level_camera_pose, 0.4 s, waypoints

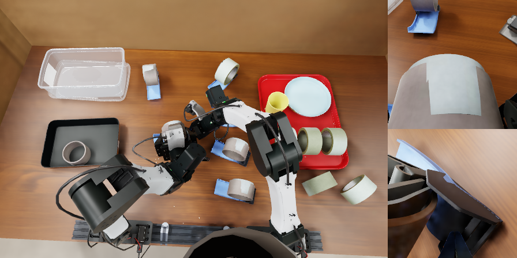R -22 883 353, -71 69 -13, 51 63 59, 0. L -71 826 331, -18 41 89, 98 -4 22, 92. Camera 908, 0 92 39, 100 0 0
R495721338429569487551563559000 L482707333482541589598496522092

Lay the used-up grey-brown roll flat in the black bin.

R495724339429570488551562560000 L482711333482544588598500521093
